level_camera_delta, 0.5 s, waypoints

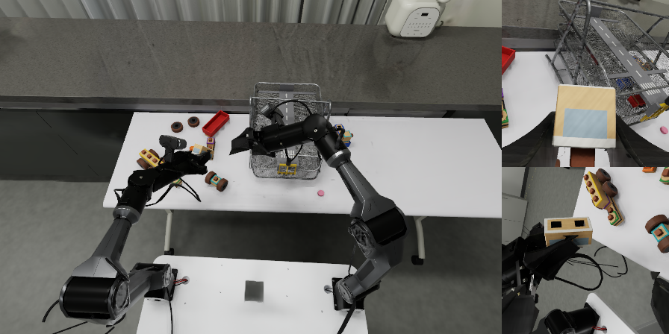R -22 619 446, -83 54 12, 55 78 29, 87. L -151 674 461, 57 41 71, 82 -32 -48, 32. Camera 938, -1 85 53, 100 1 0

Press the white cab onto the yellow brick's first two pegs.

R503512504497502496501 L487537500501516536485
